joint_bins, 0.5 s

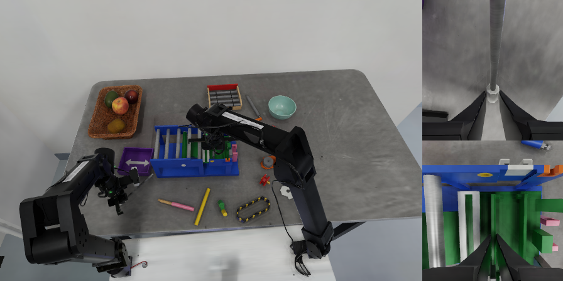R joints 42 123 108 -63 9 45, 363 -16 95, 25 -2 -97, -6 -100 1, 5. L joints 6 82 44 -51 2 77, 212 326 35, -2 -1 -100, -95 -31 2, 14. Camera -134 23 865, 57 -4 -82, -8 -100 -1

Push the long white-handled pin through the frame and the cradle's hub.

128 128 128 128 128 128 0 128 132 124 135 128 128 0
